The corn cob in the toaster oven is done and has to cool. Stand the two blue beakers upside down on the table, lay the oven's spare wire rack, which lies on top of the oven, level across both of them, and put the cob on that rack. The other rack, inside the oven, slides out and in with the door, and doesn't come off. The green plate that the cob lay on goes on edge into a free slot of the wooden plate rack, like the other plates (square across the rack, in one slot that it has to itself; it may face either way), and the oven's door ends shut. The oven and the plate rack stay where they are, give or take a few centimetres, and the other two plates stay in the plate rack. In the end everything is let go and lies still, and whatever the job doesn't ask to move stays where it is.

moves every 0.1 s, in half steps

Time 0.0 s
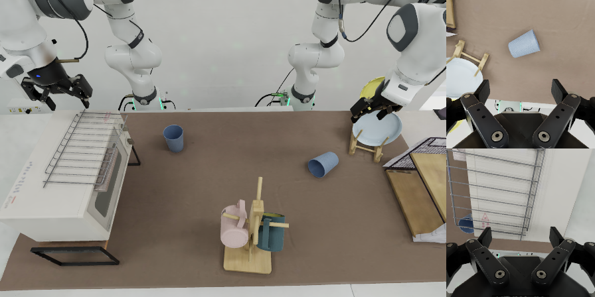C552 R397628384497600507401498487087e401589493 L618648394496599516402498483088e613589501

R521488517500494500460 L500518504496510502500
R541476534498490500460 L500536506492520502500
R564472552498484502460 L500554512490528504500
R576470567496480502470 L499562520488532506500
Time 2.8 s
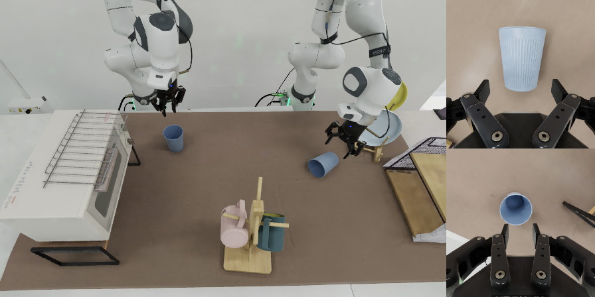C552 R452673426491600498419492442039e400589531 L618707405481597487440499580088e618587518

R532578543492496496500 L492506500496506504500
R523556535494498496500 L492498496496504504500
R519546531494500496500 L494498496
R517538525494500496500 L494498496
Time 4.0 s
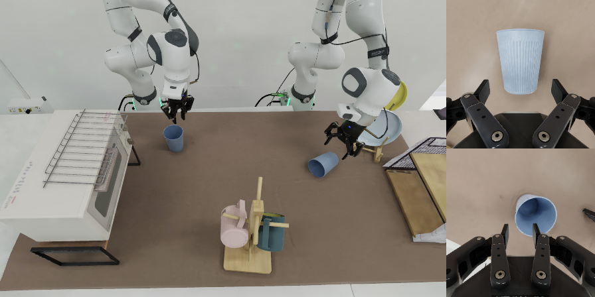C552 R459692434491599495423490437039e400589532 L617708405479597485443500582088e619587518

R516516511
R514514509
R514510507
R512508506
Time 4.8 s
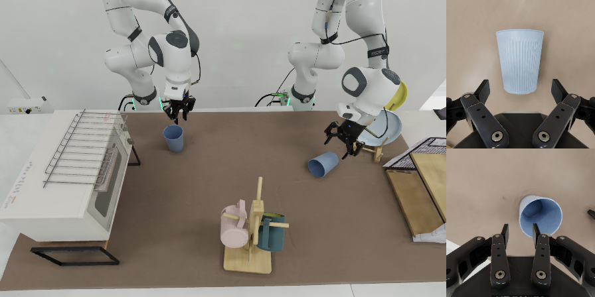C552 R460693435493600495422491438039e400589531 L617708405479597485443500582088e619587519

hold
hold
hold
hold
R498518498 L496522496
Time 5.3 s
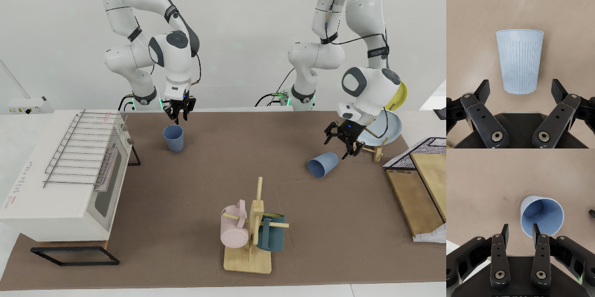C552 R461694435493600495422491438039e400589531 L617708405479597485443500582088e619587518

R496538496 L492544492
R494556496 L488566488
R492570496 L487584483
R492564494 L491584482
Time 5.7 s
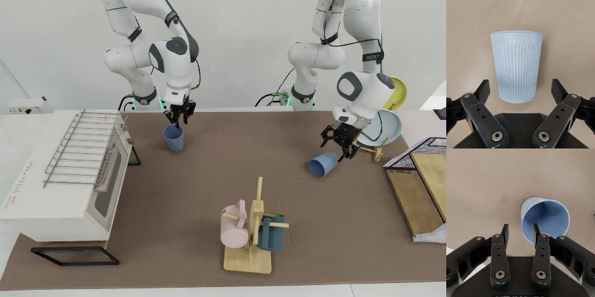C552 R460701435494600494422492438039e401588529 L615714405477596484443500582088e618587515

R494554494 L495578480
R494540492 L497564480
R492532490 L499554482
R492520490 L501536482
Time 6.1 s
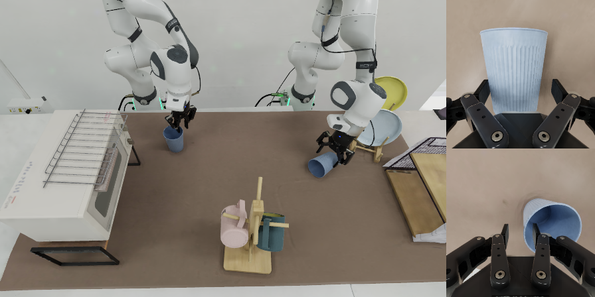C552 R460707435495600495422493438039e403588525 L613722405478596484443500582088e616588507

R490510490 L505524484
R490504490 L505514484
R490502490 L505510484
R490500490498498506460 L505510484502500498460
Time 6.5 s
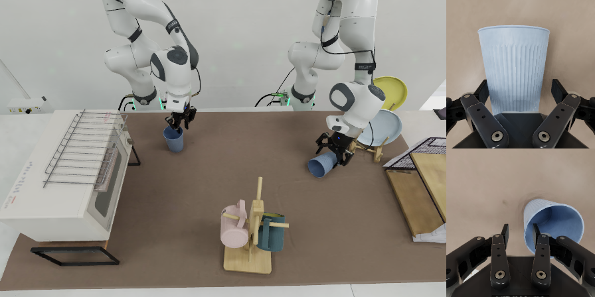C552 R460708435495600496422493438039e403588525 L613723405478596485443500582088e616588506

R490500490498498506460 L505510484502500498460
R492500490498498504461 L503510484502500498460
R494500492498500504478 L502510488502500498460
R498500494498500502493 L502510494502500498460
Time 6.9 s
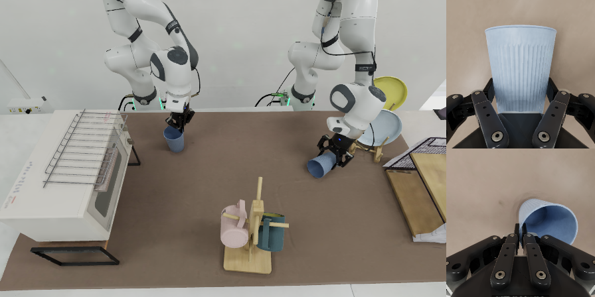C552 R459708434493600494422491438006e403588525 L614723403479596484442501582073e615589504

R500504500500500502493 L502510500502500500460
R500504500500500500493 L502510504
L502510506
L502510508
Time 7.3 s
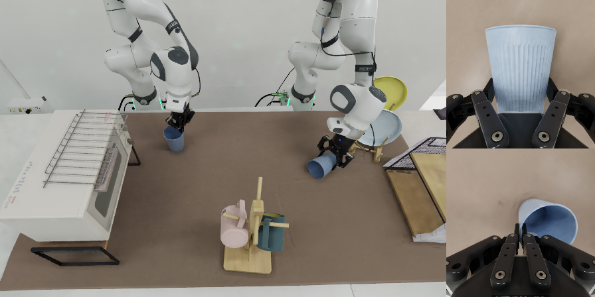C552 R459708434493600494422490438006e403588525 L614723402479596484442501582073e615589504

L502510508
L502510508
R500476500 L502484508
R500450500 L502456508
R500406500 L502414508
R498366502 L502372508
R496380502 L504382510
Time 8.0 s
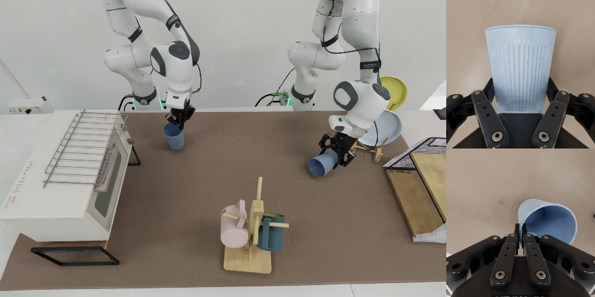C552 R460702433491599495422490438006e403588526 L613718401479597486444500583073e616588506

R496410506 L505410516
R494448512 L507448522
R493472514 L507474522
R495480514504496496494 L507486522502496496490
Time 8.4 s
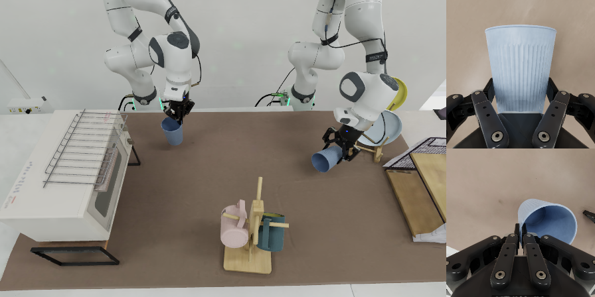C552 R460693432491599493421489440006e401589530 L613709400477596485443500582073e618588513

R495480514504496496494 L503488520
R498480512502496496494 L501488516
R502482512 L500488512
R504486510 L500492508
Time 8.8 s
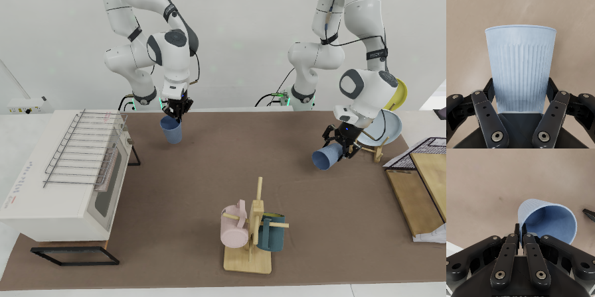C552 R459691434492599494422490438006e400589532 L614707403479597485442500582073e618587516

R504494506
hold
R500506500 L500504496
R498508500 L500504494
R498508500 L500504494
R498508500 L500504494
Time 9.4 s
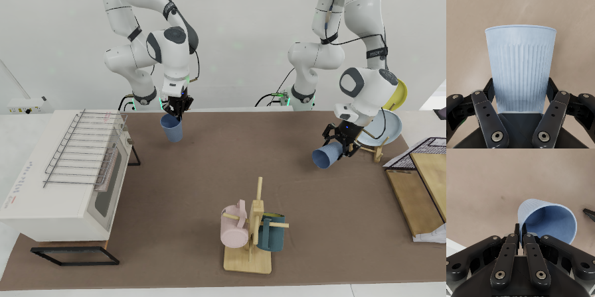C552 R459690434493600494422490438006e399589533 L614707403479596485442500582073e619587518

R500506498 L500504494
R502506498 L500504494
R502504496 L500504494
R502502496 L500504494
R502502496 L500504494
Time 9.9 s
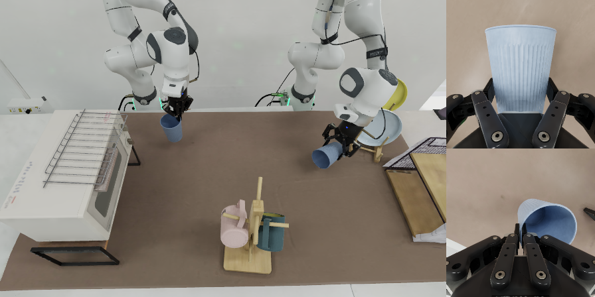C552 R459690435493600494422490438006e399589533 L614707403479597485442500582073e618587517

R502502496 L500502494
R502502496 L500500494
R502502496 L500498494
R502502496 L500498496
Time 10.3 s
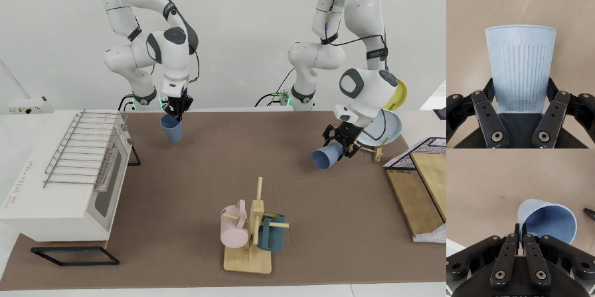C552 R459690434493600494422490438006e399589533 L614707403479597485442500582073e618587517

R502502498
hold
hold
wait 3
R512490490500502490494 L480500499510494500490
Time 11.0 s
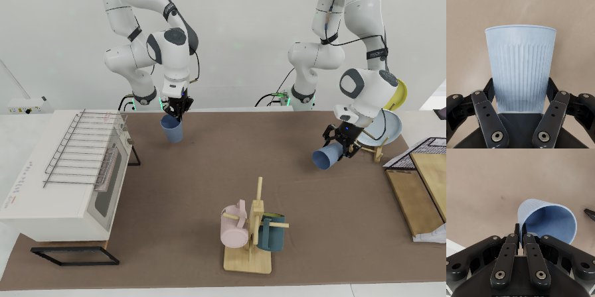C552 R459691434493600494422491438006e399589533 L614707403479597485442500582073e618587516

R527480481499506480494 L462498501520486503490
R541468470497510466494 L442498500532476503490
R551458462498512458494 L432496495538470501490
R558452460498512454494 L428498493544468502490
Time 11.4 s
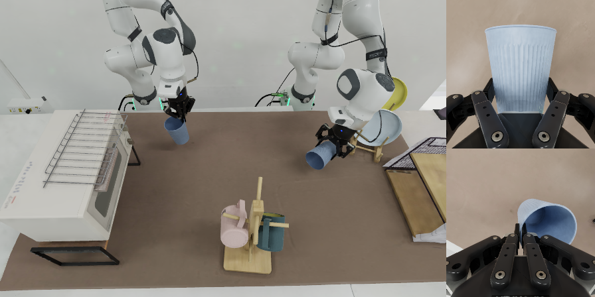C552 R465688429510599493418504443006e398589532 L605706403477597496433487573073e616588512

R561448462498512452494 L428500491544466502490
R565448462496512452494 L428502489546466502490
R565448464496512450494 L428500489546464504490
R567450465496512450494 L422498489546464506490
